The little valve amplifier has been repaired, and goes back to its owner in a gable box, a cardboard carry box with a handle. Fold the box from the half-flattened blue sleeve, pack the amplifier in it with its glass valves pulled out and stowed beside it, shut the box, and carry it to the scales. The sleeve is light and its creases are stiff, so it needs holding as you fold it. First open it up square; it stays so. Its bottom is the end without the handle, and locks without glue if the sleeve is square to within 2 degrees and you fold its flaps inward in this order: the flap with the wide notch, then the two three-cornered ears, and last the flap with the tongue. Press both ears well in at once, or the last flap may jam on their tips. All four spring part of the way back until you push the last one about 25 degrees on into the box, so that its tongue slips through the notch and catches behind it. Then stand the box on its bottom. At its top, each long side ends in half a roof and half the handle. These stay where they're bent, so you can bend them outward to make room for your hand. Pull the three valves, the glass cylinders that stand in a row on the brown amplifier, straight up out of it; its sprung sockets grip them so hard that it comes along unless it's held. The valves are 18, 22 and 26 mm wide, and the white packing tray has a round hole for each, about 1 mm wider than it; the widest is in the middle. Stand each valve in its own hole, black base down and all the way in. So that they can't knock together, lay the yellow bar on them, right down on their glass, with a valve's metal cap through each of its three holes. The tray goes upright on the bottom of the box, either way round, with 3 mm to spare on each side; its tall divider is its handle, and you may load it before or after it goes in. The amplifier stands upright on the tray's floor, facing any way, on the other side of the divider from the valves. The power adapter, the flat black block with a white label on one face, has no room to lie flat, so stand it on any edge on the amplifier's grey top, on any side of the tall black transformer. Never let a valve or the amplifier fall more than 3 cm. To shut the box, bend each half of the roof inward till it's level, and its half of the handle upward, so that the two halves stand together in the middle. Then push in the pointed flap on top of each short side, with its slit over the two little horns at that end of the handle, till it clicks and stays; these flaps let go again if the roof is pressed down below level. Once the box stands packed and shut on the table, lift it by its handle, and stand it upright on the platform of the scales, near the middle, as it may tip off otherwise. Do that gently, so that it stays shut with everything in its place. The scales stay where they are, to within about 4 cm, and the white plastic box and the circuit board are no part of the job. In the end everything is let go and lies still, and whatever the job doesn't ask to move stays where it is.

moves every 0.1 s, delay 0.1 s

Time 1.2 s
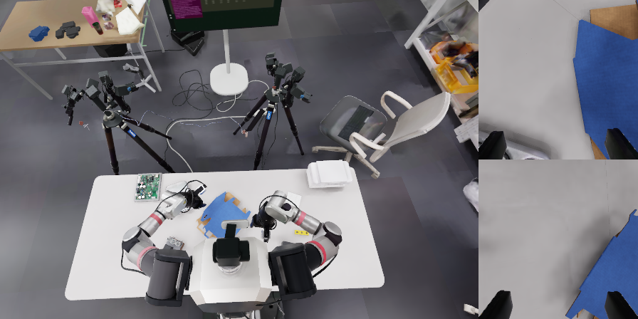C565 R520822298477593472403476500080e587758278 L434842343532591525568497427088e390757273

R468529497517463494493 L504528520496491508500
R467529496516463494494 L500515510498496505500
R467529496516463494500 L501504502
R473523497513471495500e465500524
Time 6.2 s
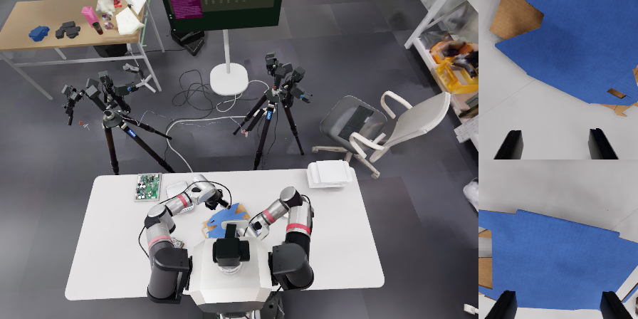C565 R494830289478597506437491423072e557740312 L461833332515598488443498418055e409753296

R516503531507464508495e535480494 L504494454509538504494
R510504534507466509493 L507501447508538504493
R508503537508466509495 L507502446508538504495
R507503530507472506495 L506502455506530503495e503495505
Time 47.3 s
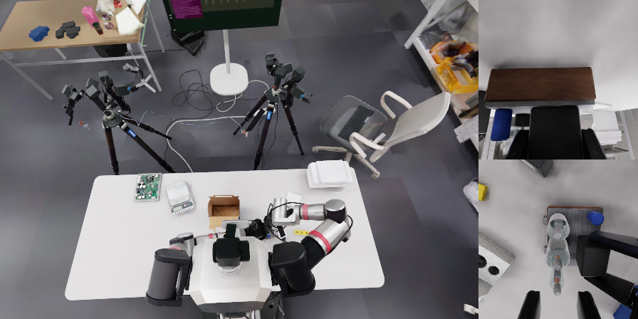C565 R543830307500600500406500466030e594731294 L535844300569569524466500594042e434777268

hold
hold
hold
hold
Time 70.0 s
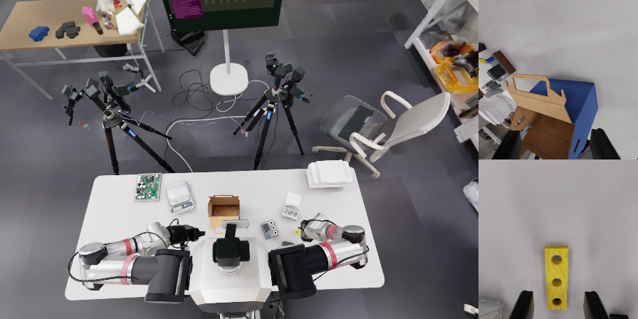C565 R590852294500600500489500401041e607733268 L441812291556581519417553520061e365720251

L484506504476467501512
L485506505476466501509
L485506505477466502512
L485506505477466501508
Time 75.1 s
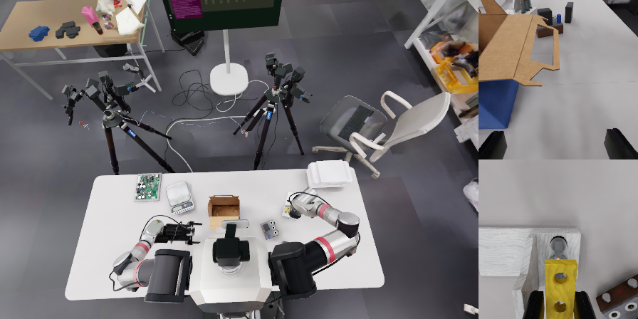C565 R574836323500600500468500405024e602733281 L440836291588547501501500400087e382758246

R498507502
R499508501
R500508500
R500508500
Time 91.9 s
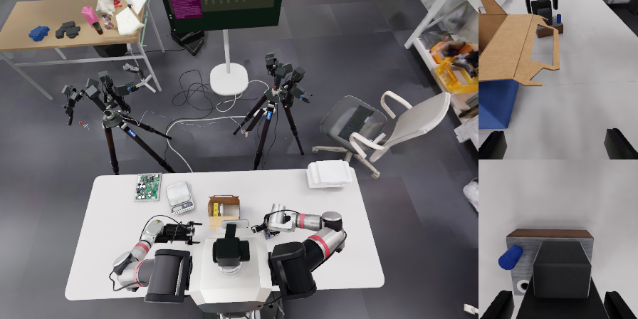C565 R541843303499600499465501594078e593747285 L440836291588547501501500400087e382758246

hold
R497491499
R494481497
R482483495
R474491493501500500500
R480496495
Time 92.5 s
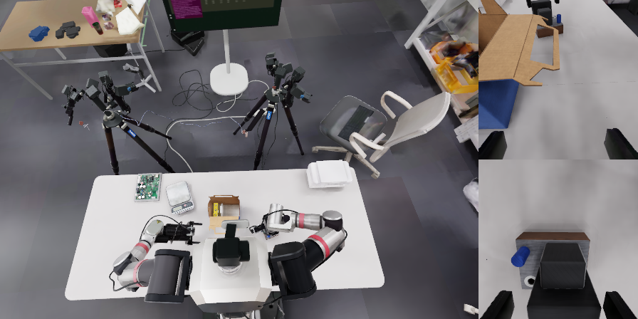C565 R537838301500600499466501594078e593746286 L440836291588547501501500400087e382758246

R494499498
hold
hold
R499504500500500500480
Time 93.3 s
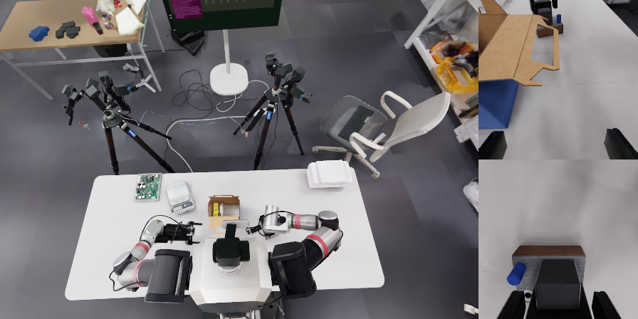C565 R534840301500600500466500594056e590750286 L440836291588547501501500400087e382758246

R499514498
R499508498499500500460
R499503498499500500460
R499501499500500500460
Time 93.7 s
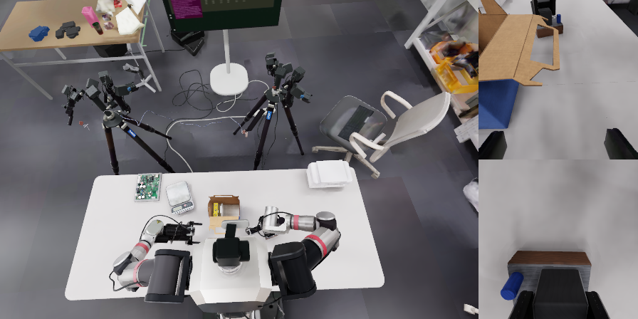C565 R534844300500600500466500594042e588752286 L440836291588547501501500400087e382758246

R499501499500500500460
R499500499500500500460
R497488500
R494476501
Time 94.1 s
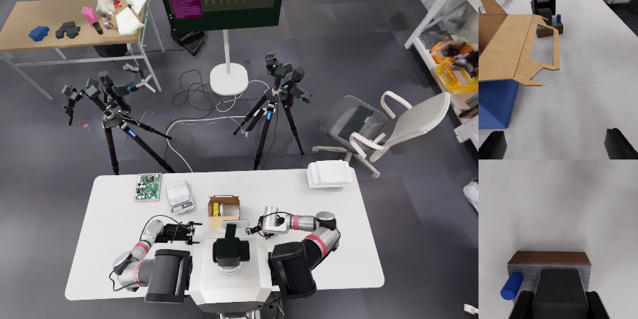C565 R534844300501600499466501594042e589751286 L440836291588547501501500400087e382758246

R491466505
R491462506501499501490
R490460508501495501490
R490461509500493500490e499477521
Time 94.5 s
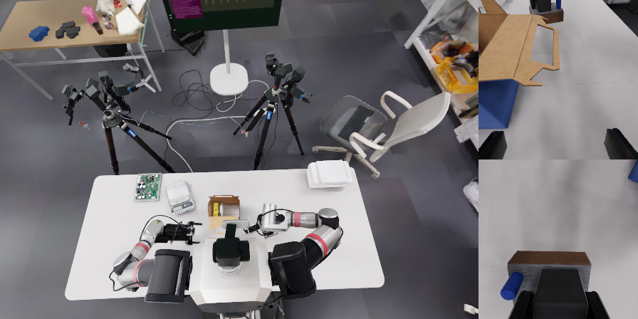C565 R531830301500600499464501593042e589746290 L440836291588547501501500400087e382758246

R489460511500489500490e496473525
R490459513501484500490
R489461515501479500490
R488462517501476501490
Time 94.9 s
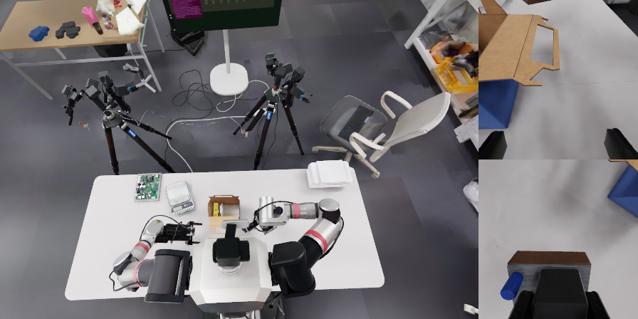C565 R526814305501600499447502585042e587737298 L440836291588547501501500400087e382758246

R484466518501475501490e487468524
R481470518501474500490e482468526
R473476517501474500490
R465481515501475500490
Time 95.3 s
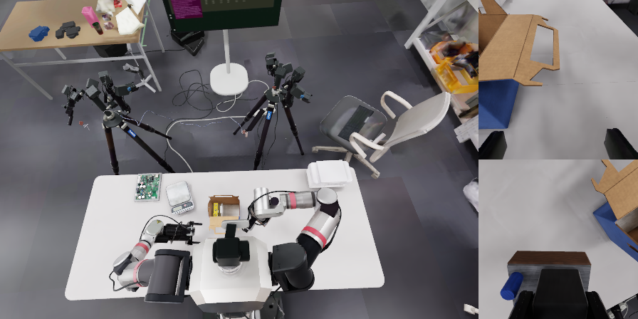C565 R519801311501600499419501559042e581726307 L440836291588547501501500400087e382758246

R459488512500478500490
R457492511500481501490e458488523
R456496508500483501490e456485520
R457498509501483500490
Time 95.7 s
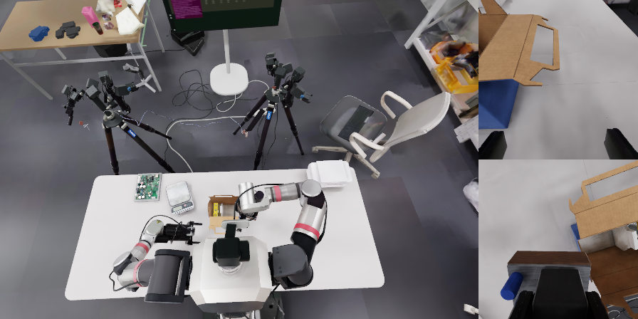C565 R502797315500600499405500531042e565724315 L440836291588547501501500400087e382758246

R456499507501484500490
R456499507501484500490
R462499505500486500490e460487506
R469499505500489500490e465483504
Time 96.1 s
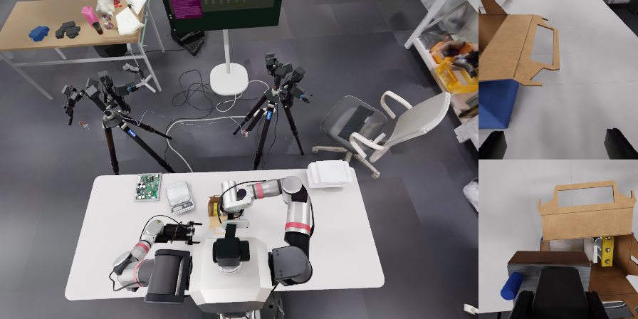C565 R484797317500600500400500507042e548722319 L440836291588547501501500400087e382758246

R484499505501494499490
R495499501
hold
hold
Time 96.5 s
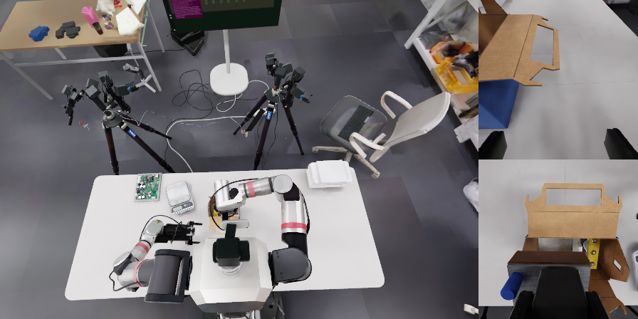C565 R478797318501600500400501500042e540719319 L440836291588547501501500400087e382758246

hold
R499505501
R498511503499500500490
R499522504
R500529504e493506499
R501531502e492507499
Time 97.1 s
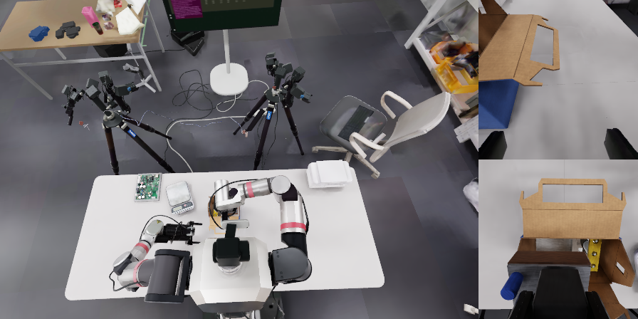C565 R477803319501600499400501500042e539722319 L440836291588547501501500400087e382758246

R502529503
R501529501
R501529499
R500530498501500500490
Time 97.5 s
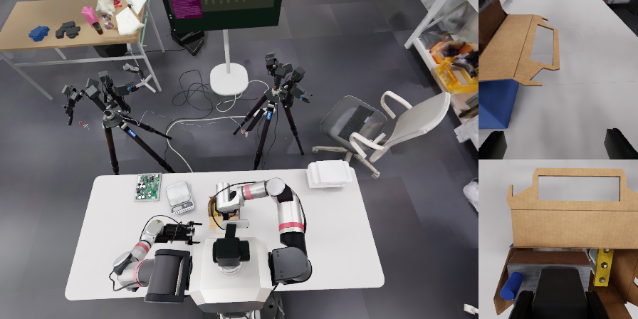C565 R478815320501600499400501500042e536726318 L440836291588547501501500400087e382758246

R501532498503500500490
R500532497503500500490
R501532497502500499490
R500530497502500499490
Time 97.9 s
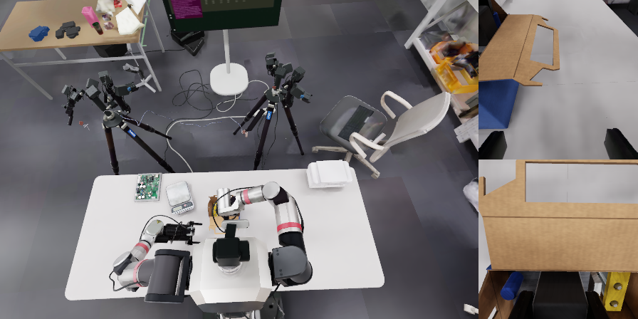C565 R478827320501600503400501499042e534734316 L440836291588547501501500400087e382758246

R501529497503500500490
R500521497e500520492
R501514498e502517493
R499509499501501500490
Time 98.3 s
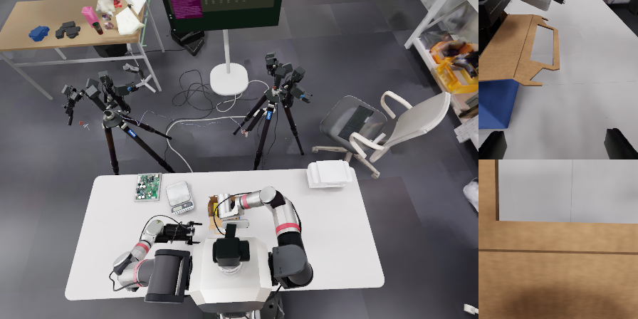C565 R478837319501600507400501499042e532741313 L440836291588547501501500400087e382758246

R499509499
R500506498501500500514
R501503498500500500509
R501503498500500500508
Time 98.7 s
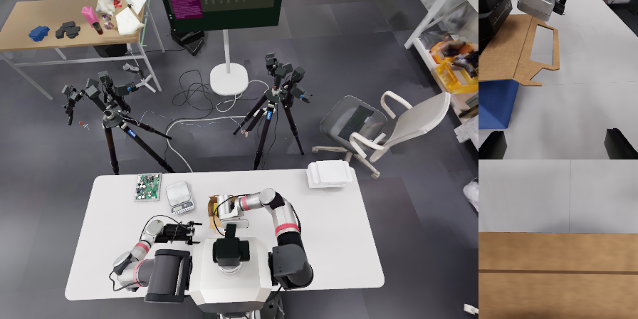C565 R478840319501600508400501500047e531743312 L440836291588547501501500400087e382758246

R500502498
R500501498
R501501498
R500490498
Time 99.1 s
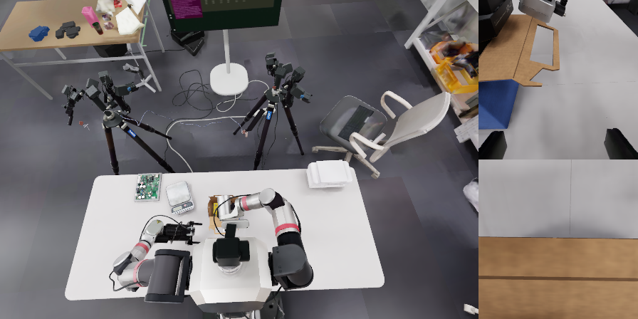C565 R478840319501600508400501500051e532743312 L440836291588547501501500400087e382758246

R500478498
R500468501500499500500
R500466501500498500500e511485507
R502457503500492500500e515479509
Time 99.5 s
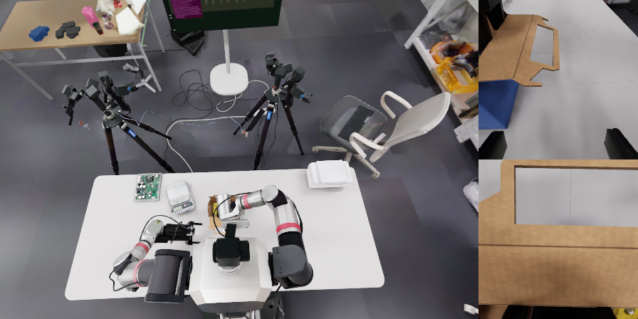C565 R478831318502600507400502499051e534738314 L440836291588547501501500400087e382758246

R505449505500487500500
R505450508500484500500 L513502501
R505455507500482500500 L526504502
R503470508499475500508 L536502500
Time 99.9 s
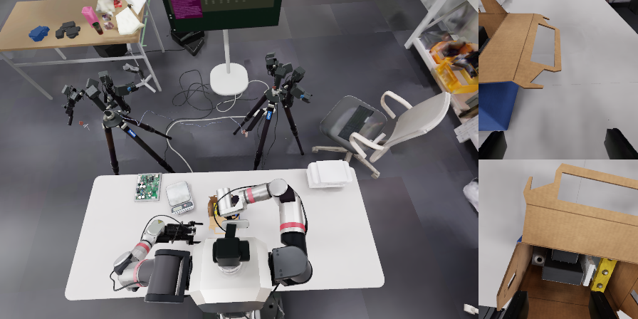C565 R480812319500600507402502478051e540727318 L443837291588548501501500400087e383759247

R500484509499469499508 L537500499
R498491510499466499513e499485502 L529494498
R498492510499463499509e498487502 L520490497
R500492511499462499513 L509484498
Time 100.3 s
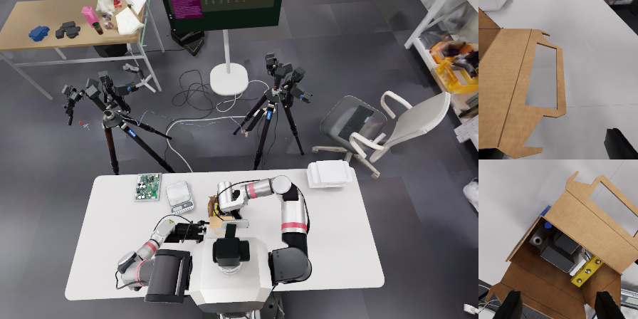C565 R480805322499600504424502435064e541721319 L456836292588547501501500400087e385761247

R499492510498462499509 L503478499
R499492511499462499514 L500479506
R498492510499462499510 L500481513
R498493508499471499509 L501482517
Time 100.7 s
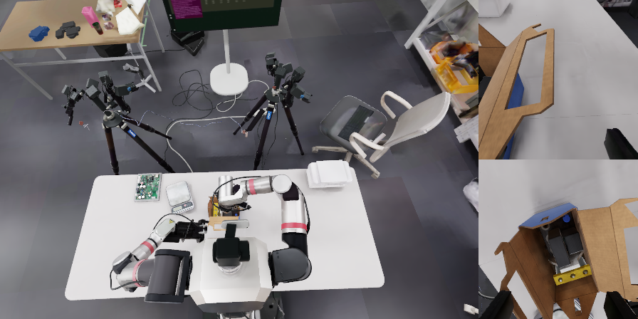C565 R479803326499600501474501403081e541718320 L457828293588547500501499400087e381757247

R498494506499479499505 L501482517
R499497503500489499500 L501481514
R499498501 L500479511
L501485513
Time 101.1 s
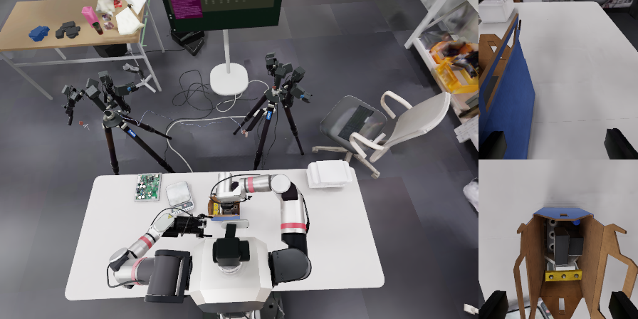C565 R479801328500600500500500400088e539717320 L457821298588548500501500400087e379754250

L501491516
Re498492500 L501496517
Re498491500 L501499517
L491494506
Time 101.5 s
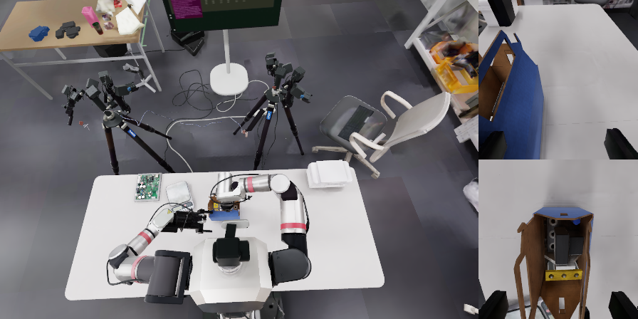C565 R479801328500600500500500400088e539716320 L457817305588548500500500400087e378753253

L481488495
L472490497500500502495
L469492503500500505495
L478500518501500514475
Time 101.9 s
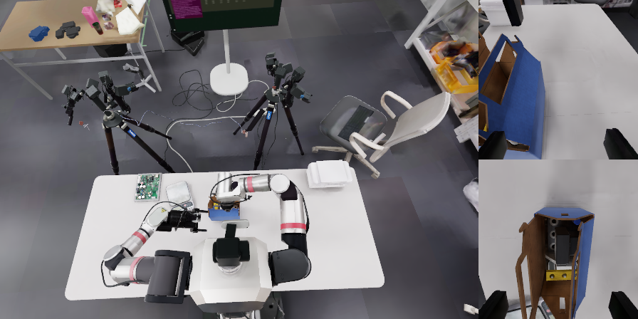C565 R479801328501600500500500400088e539715320 L449814304587549500500500400085e376748254

L490507529501500521477
L500508536502501523463
L502510537502501525473
L503509534502501523468
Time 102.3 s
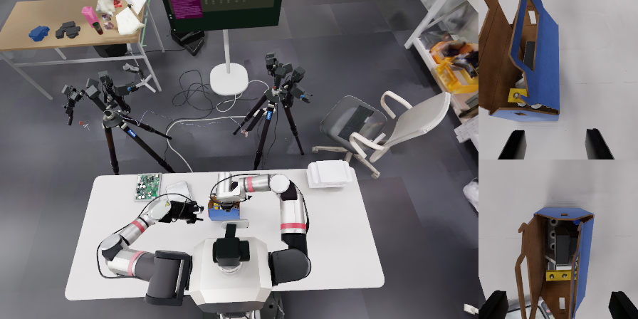C565 R479801328501600500500500400088e538715320 L443817316568574500502499400045e374742264

L503508530502502520480
Re499495500 L503504516501501510489
Re499495500 L502500505
hold
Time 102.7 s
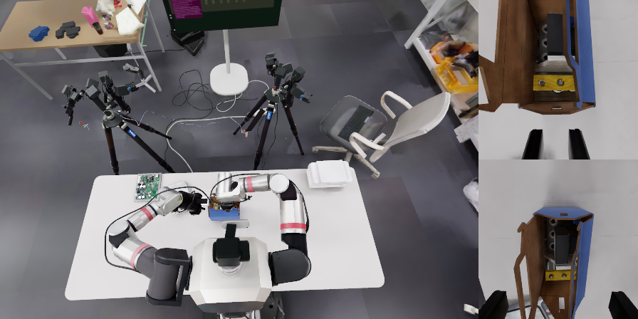C565 R479801328500600500500500400088e538714320 L444819326550586501501501400020e379740276

hold
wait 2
R500508503
R500516506
R501527504
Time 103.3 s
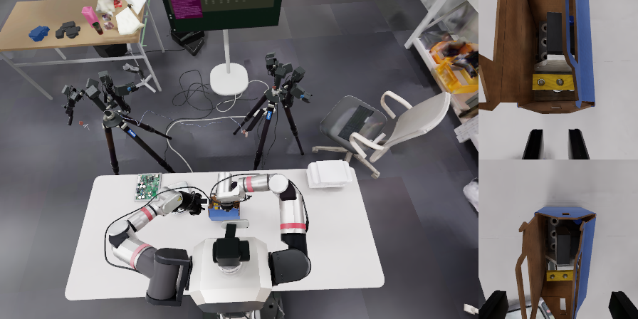C565 R478803329500600500500500400088e537715319 L444820326550586501501500400019e378740276

R501534501
R501532499
R501527500
R501515495500500500478
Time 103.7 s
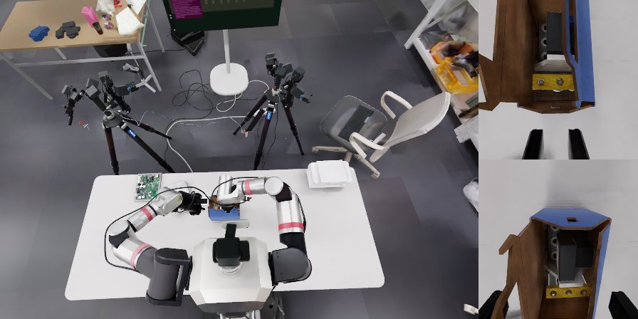C565 R478815329500600500500500400088e535722319 L444820326550586501501500400019e378740276

R501506490500500500478
R500504492500500501466e504506499
R501506496500500500477e503508499
R501510498499501500467
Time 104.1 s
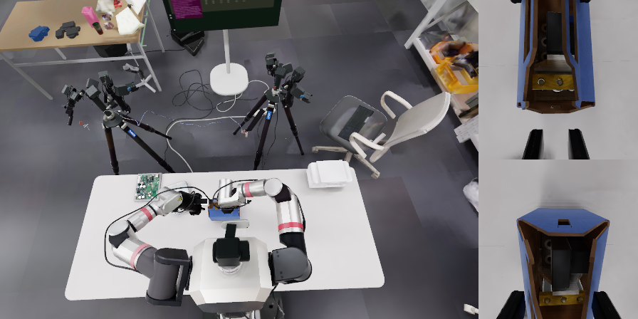C565 R478818326500600501500501400051e535725318 L444820326550586501501500400019e378740276

R500512499499501500477
R500514500500500500475
R500515501500500500486
R501514500500500500490
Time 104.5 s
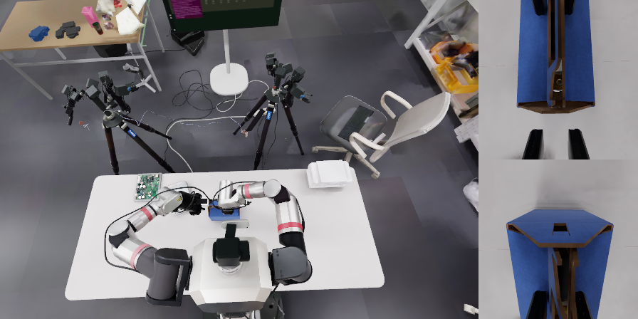C565 R478823326500600500500500400016e534729317 L444820326550586501501500400019e378740276

R501511500500500500495
R501510500
R501510500
R501506500500500500514
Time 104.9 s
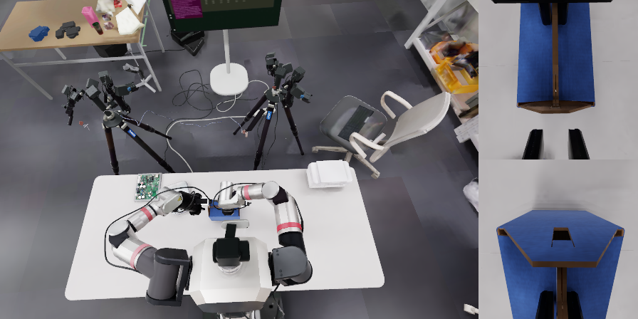C565 R478827326500600500500500400007e534731316 L444820326550586501501500400019e378740276

R501503500500500500514
R501501501500500500508
hold
hold
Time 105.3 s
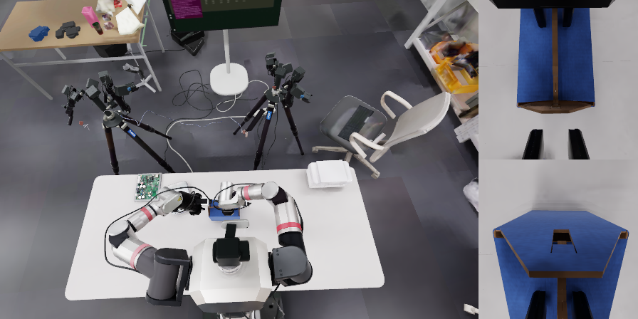C565 R478828326500600500500500400020e534732316 L444820326550586501501500400019e378740276

hold
R502489500
R503476499
R503464501
R505459501e517481505
